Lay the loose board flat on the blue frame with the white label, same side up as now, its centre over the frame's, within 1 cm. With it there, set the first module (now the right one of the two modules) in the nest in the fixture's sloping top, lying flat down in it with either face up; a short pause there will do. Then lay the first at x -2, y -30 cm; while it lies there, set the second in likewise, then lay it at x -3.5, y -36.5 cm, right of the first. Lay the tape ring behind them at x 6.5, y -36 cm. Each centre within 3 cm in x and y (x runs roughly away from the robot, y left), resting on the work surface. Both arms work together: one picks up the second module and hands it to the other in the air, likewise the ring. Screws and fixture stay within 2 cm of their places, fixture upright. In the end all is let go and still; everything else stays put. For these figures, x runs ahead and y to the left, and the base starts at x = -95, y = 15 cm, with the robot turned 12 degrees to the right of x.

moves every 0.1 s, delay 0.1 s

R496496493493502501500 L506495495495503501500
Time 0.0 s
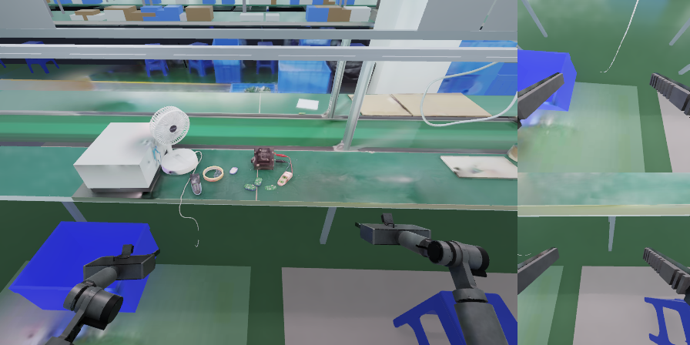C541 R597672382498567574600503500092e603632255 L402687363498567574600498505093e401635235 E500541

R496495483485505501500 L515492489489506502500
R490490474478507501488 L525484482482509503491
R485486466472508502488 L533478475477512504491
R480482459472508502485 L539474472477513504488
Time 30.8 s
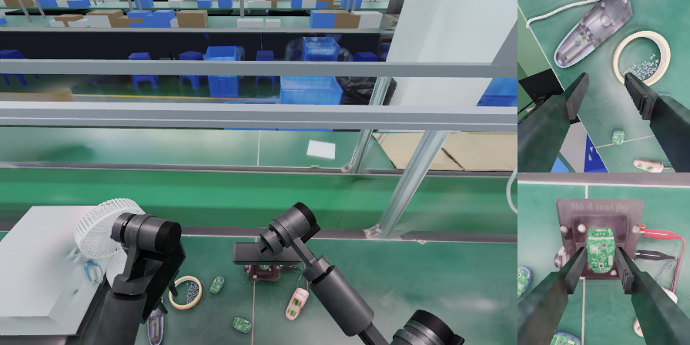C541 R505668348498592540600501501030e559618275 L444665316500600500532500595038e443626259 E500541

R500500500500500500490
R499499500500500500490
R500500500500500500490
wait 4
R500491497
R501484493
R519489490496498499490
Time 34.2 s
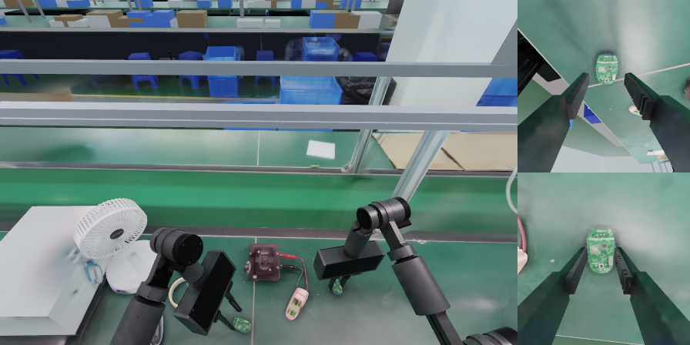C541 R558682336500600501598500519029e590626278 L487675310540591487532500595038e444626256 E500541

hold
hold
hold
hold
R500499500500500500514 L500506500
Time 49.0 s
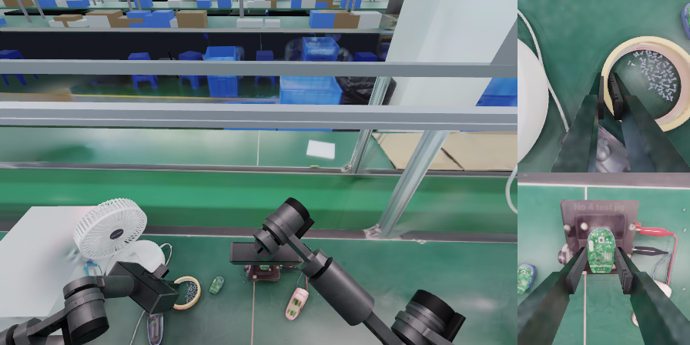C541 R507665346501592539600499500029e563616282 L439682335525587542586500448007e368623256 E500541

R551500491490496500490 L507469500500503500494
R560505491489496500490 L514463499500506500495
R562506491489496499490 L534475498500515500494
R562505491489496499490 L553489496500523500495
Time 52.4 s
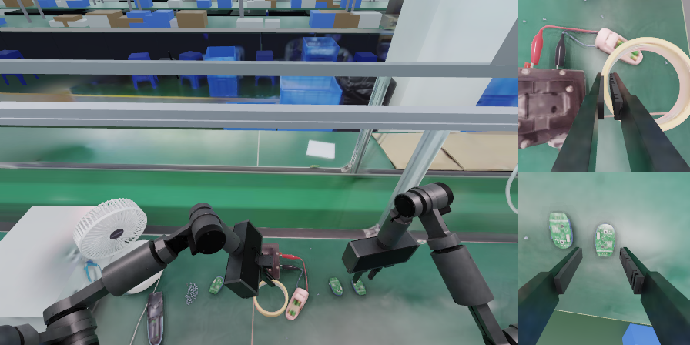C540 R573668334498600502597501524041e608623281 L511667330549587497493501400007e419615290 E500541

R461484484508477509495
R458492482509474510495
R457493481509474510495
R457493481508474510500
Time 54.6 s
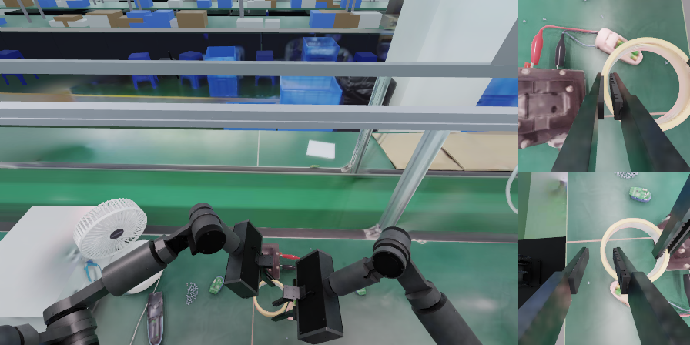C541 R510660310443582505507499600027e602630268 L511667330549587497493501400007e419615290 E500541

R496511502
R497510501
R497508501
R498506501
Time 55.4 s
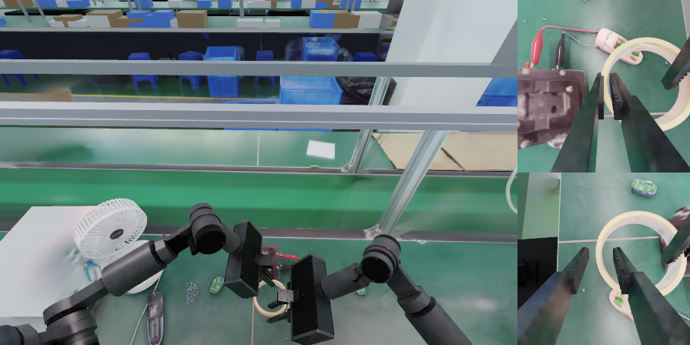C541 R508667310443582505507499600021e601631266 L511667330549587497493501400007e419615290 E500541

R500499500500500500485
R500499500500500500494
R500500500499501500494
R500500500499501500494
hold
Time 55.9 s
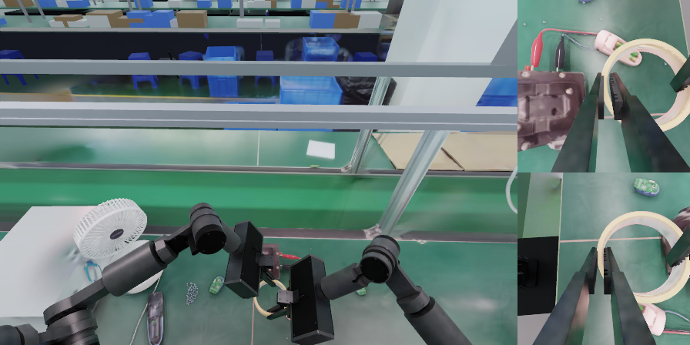C541 R507667310443582504506499600006e601631266 L511666330549587497492501400007e419615290 E500541

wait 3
L500500500500500500521
L499500500500500500521
L500499500500501500513
hold
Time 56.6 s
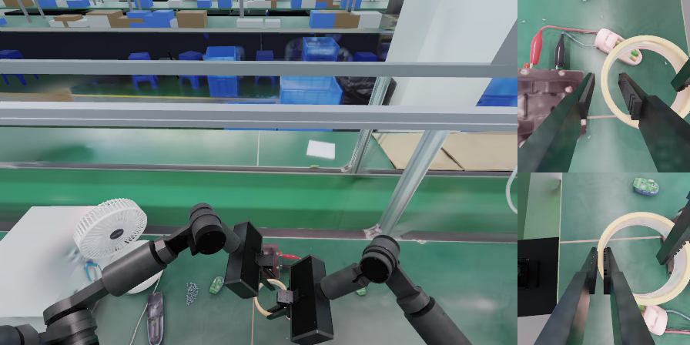C541 R507667310443582504507500600006e601631266 L511667330549587497493501400026e419615290 E500541

hold
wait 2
L496491500
L493483500
L480480500
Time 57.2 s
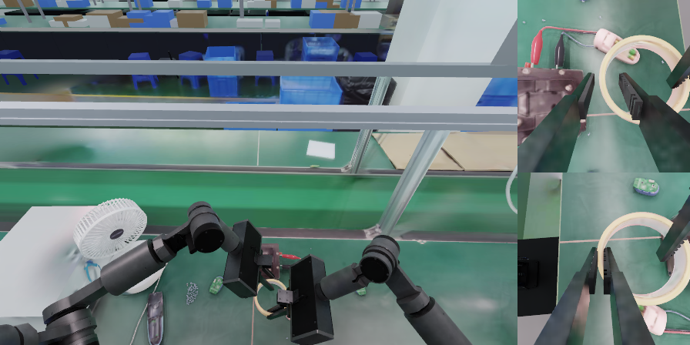C541 R507667310443582504507500600006e601631266 L510664330549587497493500400027e418615291 E500541

L469480498e482505496
R509499502 L466489497e481508492
R519498503 L468497495
R534498508500501500495 L476499496
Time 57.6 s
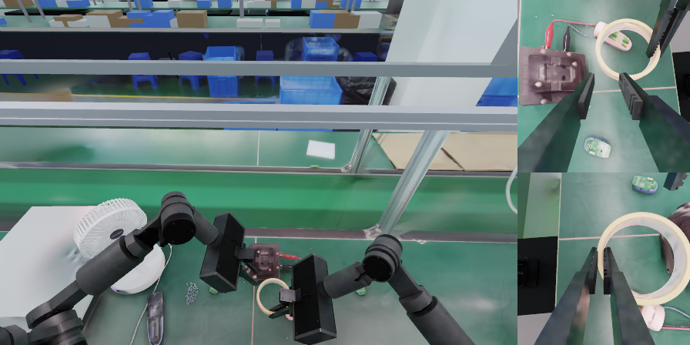C541 R510667311443582504507500600006e603631266 L498657329549587497493501400027e411617290 E500541

R545497512500503500495 L483500497
R549498523500512500495 L488500498
R548499531500519500495 L491500499
R542500537500525500495 L496499499
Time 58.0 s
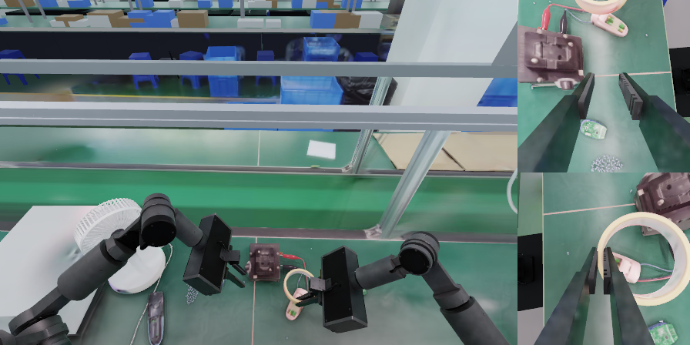C541 R529666319444582511519500598006e614630263 L491657328549587497493501400027e405618288 E500541

R537500542500530500495
R534500543500531500495
R534501543501530500495
R532509539501526500495
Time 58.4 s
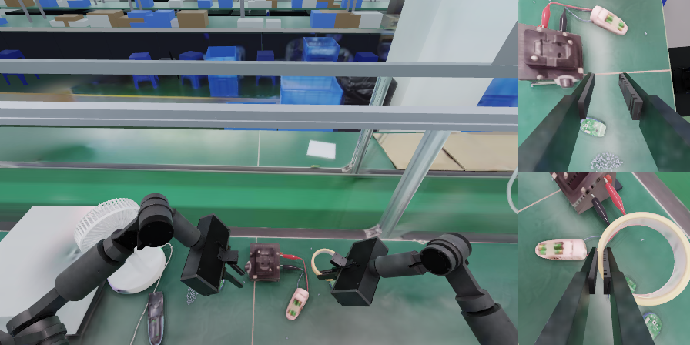C541 R545666338455582534561500580006e617630259 L490657328549587497493501400027e405618288 E500541

R531517536500523500495
R523523525500514500495
R515526516500506500495
R510523509
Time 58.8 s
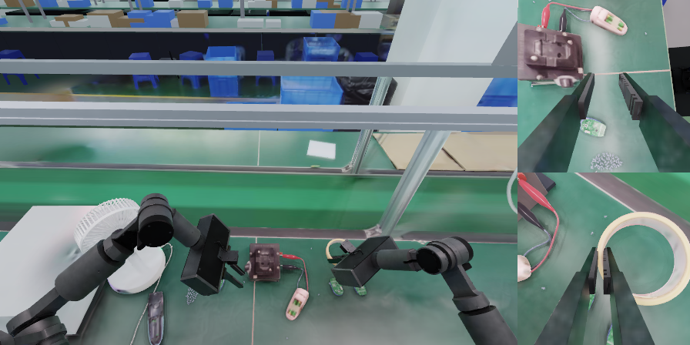C541 R556673352466582546580500559006e615631257 L490657328549587497493501400027e405618288 E500541

R506518505
R504513503
R503508502
R501505501
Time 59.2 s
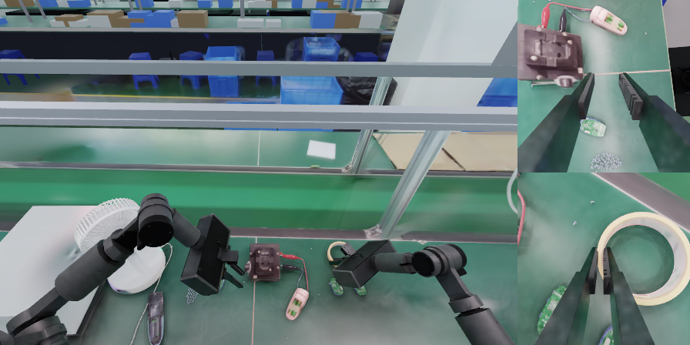C541 R559681354466582547581500558006e615631256 L490657328549587497493501400027e405618288 E500541

R501504501
R501502500
hold
hold
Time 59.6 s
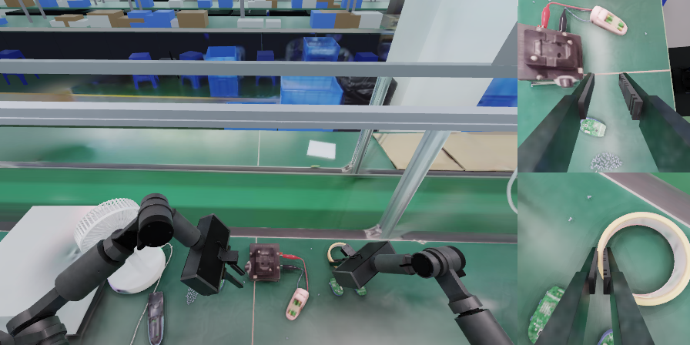C541 R559682354466582547581500558006e616631255 L490657328549587497493501400027e405618288 E500541

hold
hold
R499500500500500500521
R500500500500500500521
R500499500500500500513
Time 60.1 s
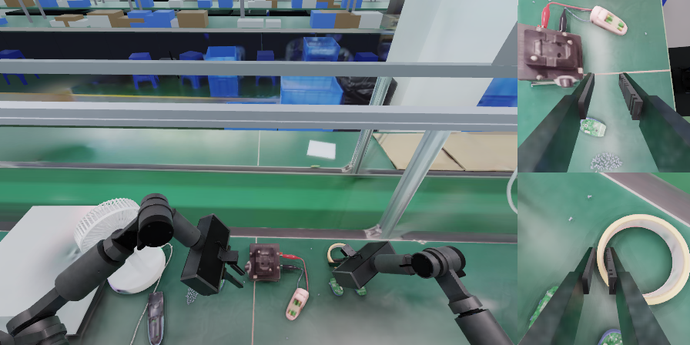C541 R559682354466582547581500558018e616631255 L490657328549587497493501400027e405618288 E500541

hold
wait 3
R500490500
R500480500
R500472501
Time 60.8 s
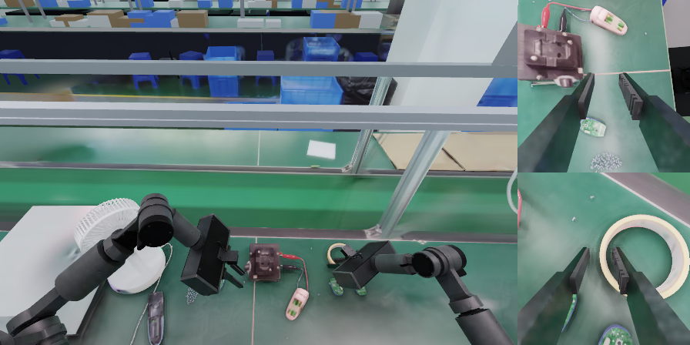C541 R559680354466582546581500559025e616631256 L490657328549587497493501400027e405618288 E500541

R500468501
R500473501
R500481500
R500487500
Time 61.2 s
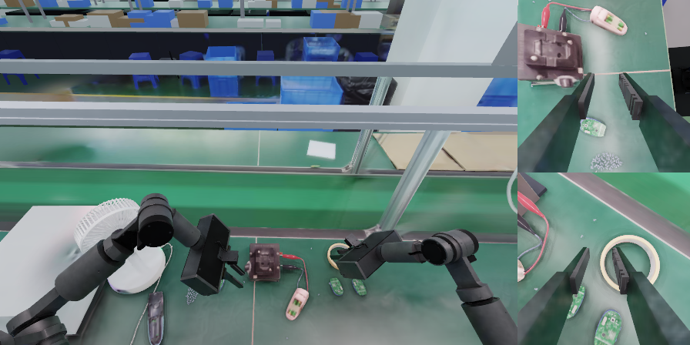C541 R559669354466582546581500559025e616630260 L490657328549587497493501400027e405618288 E500541

R500491500
R500495500
hold
hold
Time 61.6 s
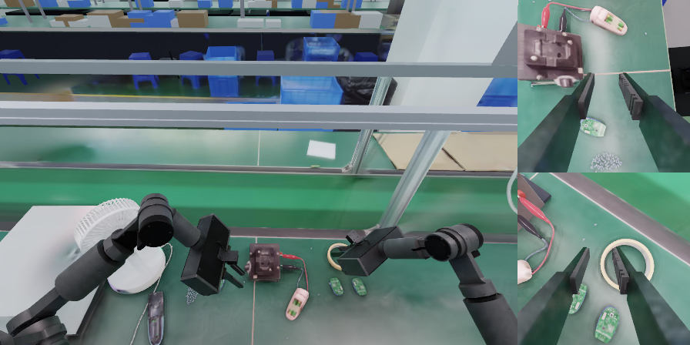C541 R559666354466582546581500559025e617629261 L490657328549587497493501400027e405618288 E500541

hold
hold
hold
hold
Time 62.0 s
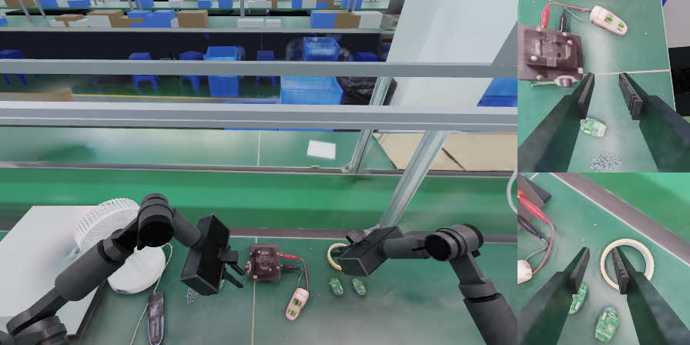C541 R559665354466582546581500559025e617629261 L490657328549587497493501400027e405618288 E500541

hold
hold
hold
hold
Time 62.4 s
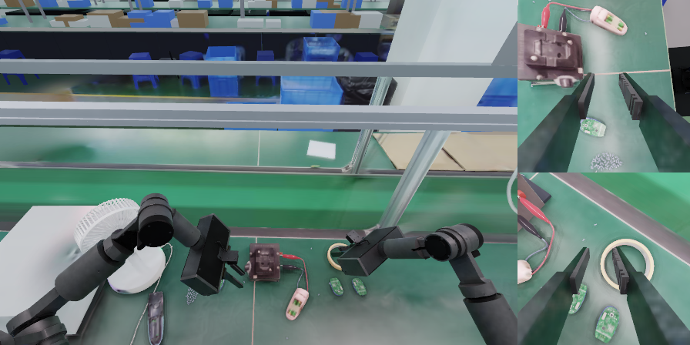C541 R559665354466582546581500559025e617629261 L490657328549587497493501400027e405618288 E500541

hold
hold
hold
hold
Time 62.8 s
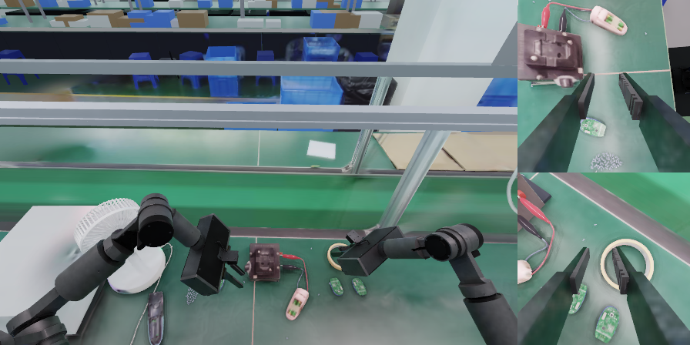C541 R559665354466582546581500559025e617629261 L490657328549587497493501400027e405618288 E500541

done
